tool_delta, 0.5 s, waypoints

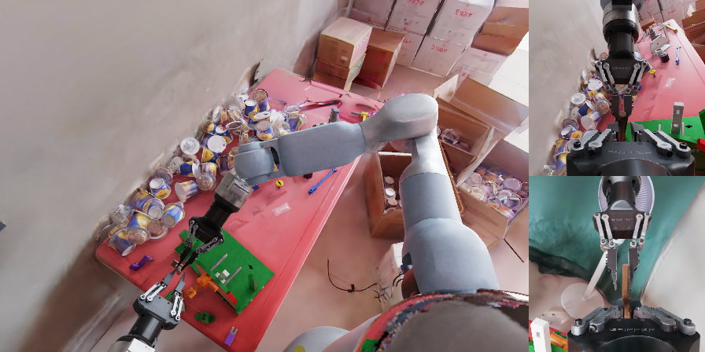R -193 675 246, -58 46 -68, -81 -45 38, 8. L -188 658 227, 16 44 88, 80 46 -38, 19. Camera 906, 0 80 60, 100 0 0

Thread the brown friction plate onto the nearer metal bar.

R500500500500500500492 L499497501501500500481
